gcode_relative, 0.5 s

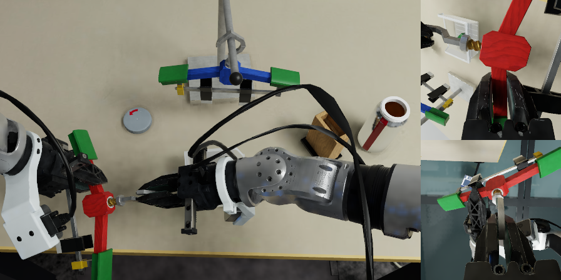R 255 81 161, 1 91 -41, -100 -1 -4, 5. L 284 154 132, 7 -52 -85, -22 82 -53, 14. Camera 68 -2 670, 46 0 -89, 0 -100 0

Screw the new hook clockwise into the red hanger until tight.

T1 G91 G1 X0.2 Y2.6 Z0.3 A-1.7 B-0.3 C-0.1 S0.0
T2 G91 G1 X0.6 Y0.8 Z0.3 A0.0 B0.0 C0.0 S0.0
